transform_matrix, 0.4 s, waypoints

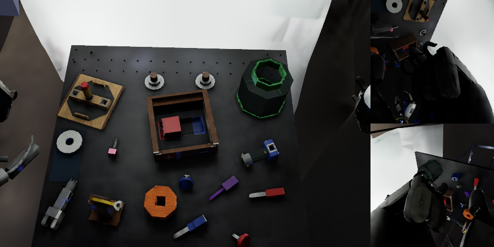R 382 -293 206, -7 41 -91, -99 -16 0, 42, tips 40 104 67, 42 36 74, 23 74 2, 36 73 -13, 47 71 -29. L 410 261 211, -10 -42 -90, 97 -26 1, 42, tips 35 -105 77, 32 -35 81, 25 -73 17, 41 -70 5, 56 -67 -8. Camera 165 -14 701, 46 -1 -89, -2 -100 0
right matrix: 0.146 -0.987 -0.073 0.382 -0.896 -0.163 0.413 -0.293 -0.420 0.005 -0.908 0.206; gripper: 0.042; thumb: 0.040 0.104 0.067; index: 0.042 0.036 0.074; middle: 0.023 0.074 0.002; ring: 0.036 0.073 -0.013; little: 0.047 0.071 -0.029
left matrix: 0.238 0.966 -0.101 0.410 0.871 -0.258 -0.417 0.261 -0.429 0.011 -0.903 0.211; gripper: 0.042; thumb: 0.035 -0.105 0.077; index: 0.032 -0.035 0.081; middle: 0.025 -0.073 0.017; ring: 0.041 -0.070 0.005; little: 0.056 -0.067 -0.008

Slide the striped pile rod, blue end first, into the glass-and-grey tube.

right matrix: 0.147 -0.987 -0.072 0.382 -0.895 -0.163 0.414 -0.293 -0.420 0.003 -0.907 0.207; gripper: 0.039
left matrix: -0.155 0.975 -0.157 0.516 0.968 0.118 -0.221 0.212 -0.197 -0.186 -0.963 0.145; gripper: 0.034; thumb: 0.035 -0.103 0.077; index: 0.032 -0.037 0.080
